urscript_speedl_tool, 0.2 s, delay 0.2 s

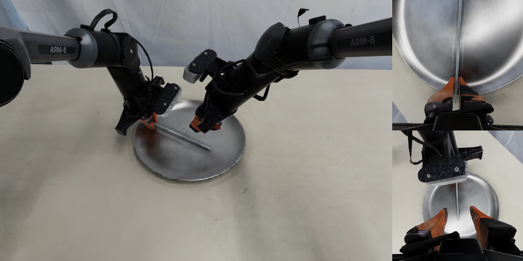R 19 380 418, -50 83 24, 44 1 90, 52. L -101 452 474, 17 97 17, -45 23 -86, 3. Camera 468, 1 71 71, 100 -2 0

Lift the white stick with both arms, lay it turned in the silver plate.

speedl(in_tool([0.000, 0.000, 0.000, 0.00, 0.00, 0.00]), a=5) # right
rq_move(122) # right
speedl(in_tool([-0.001, -0.013, -0.047, 0.00, 0.00, 0.00]), a=5) # left
rq_move(255) # left
